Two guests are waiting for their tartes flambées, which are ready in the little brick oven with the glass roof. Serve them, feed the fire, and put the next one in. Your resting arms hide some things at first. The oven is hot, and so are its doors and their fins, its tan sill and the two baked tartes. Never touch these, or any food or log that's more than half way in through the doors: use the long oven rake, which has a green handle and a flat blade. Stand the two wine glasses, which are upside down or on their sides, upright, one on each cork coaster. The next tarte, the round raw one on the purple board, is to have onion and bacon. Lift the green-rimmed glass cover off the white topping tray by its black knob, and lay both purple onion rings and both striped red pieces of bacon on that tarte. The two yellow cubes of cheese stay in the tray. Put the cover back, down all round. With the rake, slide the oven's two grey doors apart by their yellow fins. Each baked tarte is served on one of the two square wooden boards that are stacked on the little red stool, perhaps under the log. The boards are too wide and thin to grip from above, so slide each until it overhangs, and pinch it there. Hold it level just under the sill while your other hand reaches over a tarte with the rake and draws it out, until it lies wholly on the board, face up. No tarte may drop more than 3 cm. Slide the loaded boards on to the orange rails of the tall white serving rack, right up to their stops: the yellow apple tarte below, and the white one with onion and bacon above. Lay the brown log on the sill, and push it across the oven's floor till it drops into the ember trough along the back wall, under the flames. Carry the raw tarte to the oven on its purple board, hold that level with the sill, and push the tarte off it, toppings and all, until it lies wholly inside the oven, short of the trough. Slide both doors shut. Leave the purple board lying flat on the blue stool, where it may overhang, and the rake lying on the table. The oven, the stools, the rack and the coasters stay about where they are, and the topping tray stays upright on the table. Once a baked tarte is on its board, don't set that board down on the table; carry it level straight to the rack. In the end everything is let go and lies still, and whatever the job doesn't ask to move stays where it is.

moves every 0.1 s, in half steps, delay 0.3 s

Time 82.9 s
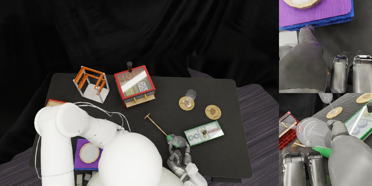C563 R552768317512479597591463481053e593726198 L462776311433574503565557551095e434655302

R572476560512498427490 L478500501
R572476560512498425490 L478500499
R570478558512498425490 L478500499
R570478558512498427490 L478500499
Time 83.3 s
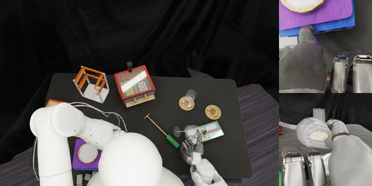C563 R567763328498468595563426476053e601723207 L458776311433574503565557551095e431655301

R570480558512498427490 L480500499
R568482558510498427490 L482498499
R565488556510498425490 L492486500
R561490554512498425490 L502474500
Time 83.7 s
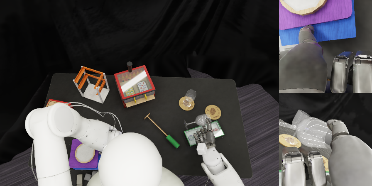C563 R585758342474468591507405469053e608719219 L452776311433574503565557551095e428654300

R557494551512500427490 L506448500
R555496551514500427490 L506428500
R551502547514500427490 L506444502
R545504543514500427490 L504464502
